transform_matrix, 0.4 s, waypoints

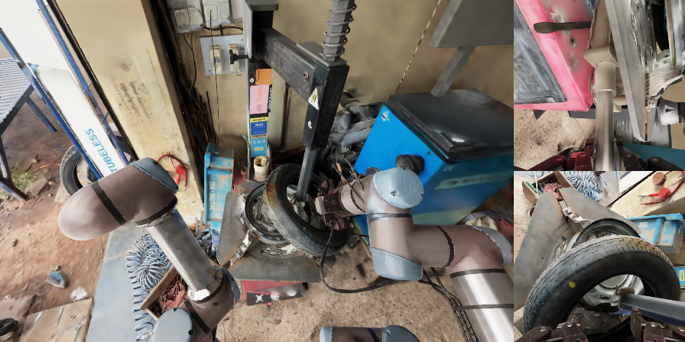R 327 -100 1056, 43 22 -87, 84 24 48, 51. L 368 396 709, -30 -82 -48, -25 -42 87, 24. Camera -72 74 1627, 69 4 -72, 6 -100 0
right matrix: -0.313 0.845 0.434 0.327 0.946 0.236 0.223 -0.100 0.086 0.480 -0.873 1.056; gripper: 0.051
left matrix: 0.919 -0.250 -0.305 0.368 -0.386 -0.419 -0.822 0.396 0.078 0.873 -0.481 0.709; gripper: 0.024

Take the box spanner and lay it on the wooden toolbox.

right matrix: -0.304 0.848 0.435 0.327 0.949 0.228 0.220 -0.104 0.087 0.479 -0.873 1.055; gripper: 0.052
left matrix: 0.909 -0.406 -0.089 0.396 -0.381 -0.726 -0.573 0.479 0.168 0.555 -0.815 0.531; gripper: 0.000
